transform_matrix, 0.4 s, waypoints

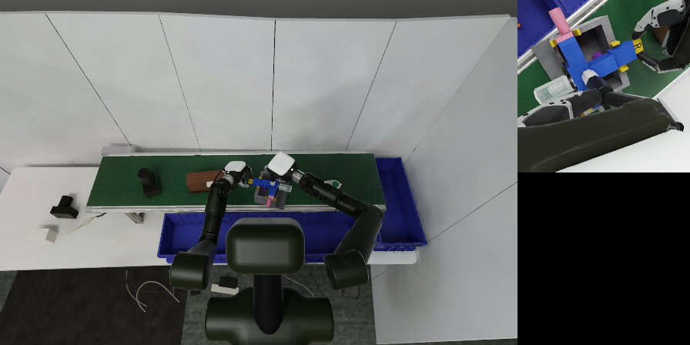R 459 -34 187, 20 25 -95, 56 76 32, 5, tips -4 132 167, -7 157 171, -15 118 112, -34 121 109, -54 124 107. L 486 73 83, -14 -48 -87, 96 -28 1, 24, tips 6 130 166, 8 174 170, 20 125 109, 38 127 108, 58 129 106. Camera -161 9 1270, 51 2 -86, -1 -100 -2
right matrix: -0.801 0.564 0.201 0.459 0.598 0.762 0.249 -0.034 -0.013 0.319 -0.948 0.187; gripper: 0.005; thumb: -0.004 0.132 0.167; index: -0.007 0.157 0.171; middle: -0.015 0.118 0.112; ring: -0.034 0.121 0.109; little: -0.054 0.124 0.107
left matrix: 0.250 0.959 -0.135 0.486 0.830 -0.284 -0.481 0.073 -0.500 0.008 -0.866 0.083; gripper: 0.024; thumb: 0.006 0.130 0.166; index: 0.008 0.174 0.170; middle: 0.020 0.125 0.109; ring: 0.038 0.127 0.108; little: 0.058 0.129 0.106

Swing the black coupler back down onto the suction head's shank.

right matrix: -0.803 0.572 0.167 0.454 0.595 0.773 0.221 -0.037 -0.003 0.277 -0.961 0.173; gripper: 0.003
left matrix: 0.223 0.967 -0.122 0.488 0.844 -0.254 -0.472 0.075 -0.487 0.002 -0.873 0.083; gripper: 0.004; thumb: 0.006 0.129 0.167
